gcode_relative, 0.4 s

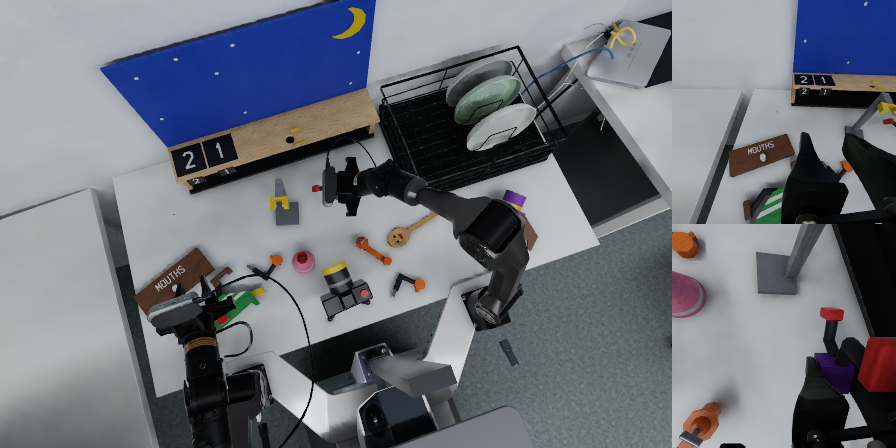R 384 -49 73, 33 34 -88, 93 -30 23, 28. L 215 304 267, 89 5 -46, 5 -100 -1, 39. Camera 23 72 1080, 26 -8 -96, -32 -95 0

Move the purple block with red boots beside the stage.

T1 G91 G1 X13.8 Y6.9 Z-16.1 A2.5 B5.1 C-4.9 S0.0
T2 G91 G1 X-0.2 Y-1.0 Z-0.2 A-0.1 B0.0 C-0.1 S39.5
